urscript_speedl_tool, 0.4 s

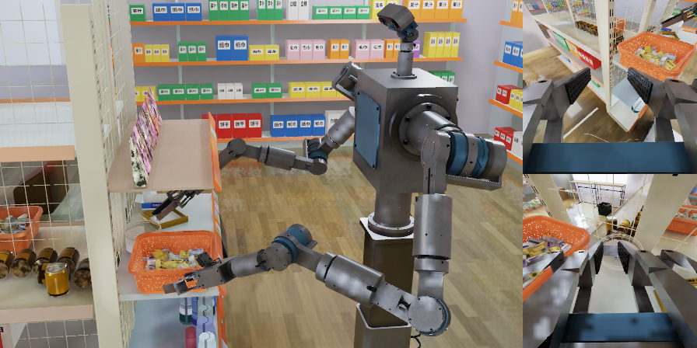R -338 770 1724, -72 51 -47, -54 0 84, 25. L -207 738 1234, -67 50 55, 63 0 78, 63. Base. Camera 886, 0 34 94, 100 0 0

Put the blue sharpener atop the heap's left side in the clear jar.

speedl(in_tool([-0.035, 0.083, 0.088, -0.09, -0.01, 0.03]), a=5) # right
rq_move(203) # right
speedl(in_tool([0.000, 0.000, 0.000, 0.00, 0.00, 0.00]), a=5) # left
rq_move(86) # left
set_base([0.000, 0.000, 0.000])
